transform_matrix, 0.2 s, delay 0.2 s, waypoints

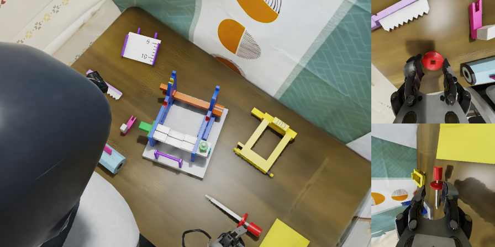R 237 -301 65, 83 -33 -45, -50 -11 -86, 40. L 285 274 37, 25 -10 -96, -33 -94 1, 47. Camera 113 -203 1105, 28 19 -94, 55 -83 0
right matrix: -0.229 -0.502 0.834 0.237 -0.939 -0.112 -0.325 -0.301 0.256 -0.857 -0.446 0.065; gripper: 0.040
left matrix: 0.912 -0.329 0.246 0.285 -0.314 -0.944 -0.100 0.274 0.265 0.014 -0.964 0.037; gripper: 0.047

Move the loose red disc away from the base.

right matrix: -0.260 -0.544 0.798 0.240 -0.922 -0.105 -0.372 -0.309 0.286 -0.832 -0.475 0.055; gripper: 0.039
left matrix: 0.913 -0.324 0.246 0.285 -0.310 -0.946 -0.096 0.275 0.264 0.012 -0.964 0.036; gripper: 0.004
